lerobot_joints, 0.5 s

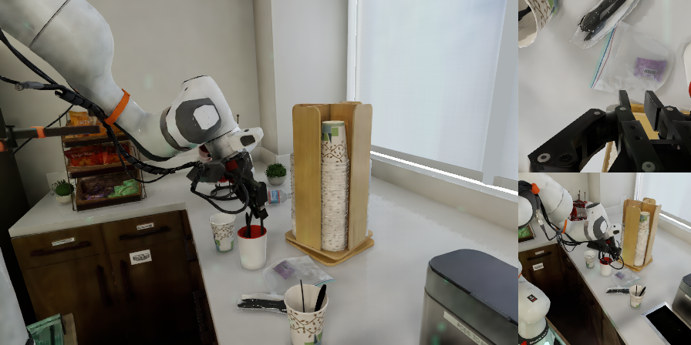R joints 8 -8 -5 -141 -27 149 22, 534 3 224, 29 -20 -94, 1 98 -20, 21. Camera 154 -568 527, 54 80 -28, 82 -57 -6
{"j1.pos": 8.5, "j2.pos": -7.8, "j3.pos": -5.5, "j4.pos": -141.0, "j5.pos": -26.6, "j6.pos": 149.0, "j7.pos": 22.4, "grip.pos": 24}

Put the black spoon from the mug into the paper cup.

{"j1.pos": 17.0, "j2.pos": 10.2, "j3.pos": 6.1, "j4.pos": -118.2, "j5.pos": -37.2, "j6.pos": 126.4, "j7.pos": 73.0, "grip.pos": 25}
